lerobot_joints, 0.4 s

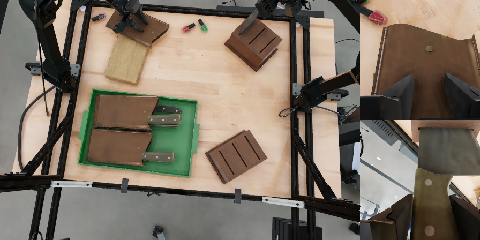R joints -54 84 81 -55 -8 166, 286 -235 231, 34 40 -85, -78 63 -1, 33. L joints 63 113 69 -41 46 83, 256 182 58, -28 -67 -69, -92 38 0, 27. Camera -298 0 967, 20 1 -98, 8 -100 1
{"right_j1.pos": -54.3, "right_j2.pos": 84.3, "right_j3.pos": 80.7, "right_j4.pos": -55.0, "right_j5.pos": -7.9, "right_j6.pos": 166.0, "right_grip.pos": 41, "left_j1.pos": 63.0, "left_j2.pos": 112.6, "left_j3.pos": 68.8, "left_j4.pos": -41.1, "left_j5.pos": 45.7, "left_j6.pos": 82.8, "left_grip.pos": 34}

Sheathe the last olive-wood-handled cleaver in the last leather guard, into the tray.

{"right_j1.pos": -54.4, "right_j2.pos": 85.6, "right_j3.pos": 87.6, "right_j4.pos": -60.8, "right_j5.pos": -8.3, "right_j6.pos": 166.0, "right_grip.pos": 0, "left_j1.pos": 62.9, "left_j2.pos": 112.8, "left_j3.pos": 68.8, "left_j4.pos": -41.0, "left_j5.pos": 45.3, "left_j6.pos": 83.0, "left_grip.pos": 35}
